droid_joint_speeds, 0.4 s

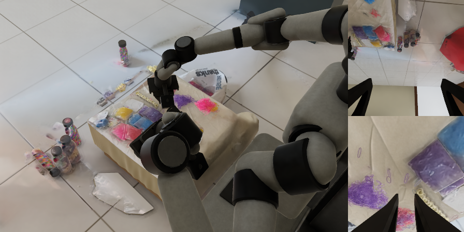R joints -52 18 -61 -70 -36 -9 -73, 510 -39 51, 2 1 -100, 64 77 2, 21. L joints 47 78 109 -140 23 -68 -92, 280 251 330, 56 -2 -83, 0 100 -2, 89. Camera -17 535 921, 40 -48 -78, -77 -64 0

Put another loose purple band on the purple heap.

[0.12, -0.14, 0.04, 0.17, -0.07, 0.13, 0.04, 0.76, 0.00, 0.00, 0.00, 0.00, 0.00, 0.00, 0.00, 0.01]
